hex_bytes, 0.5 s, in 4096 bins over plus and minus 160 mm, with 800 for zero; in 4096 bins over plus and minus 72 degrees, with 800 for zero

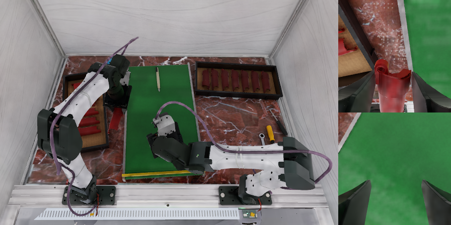R -20 792 356, -42 49 77, 88 -1 48, 63. L -195 811 496, 0 98 22, 99 3 -14, 41. Camera 952, 1 86 51, 100 -1 0

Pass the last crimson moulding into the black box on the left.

8047FD7F98008008004805375D579C7387FCB6BD2F
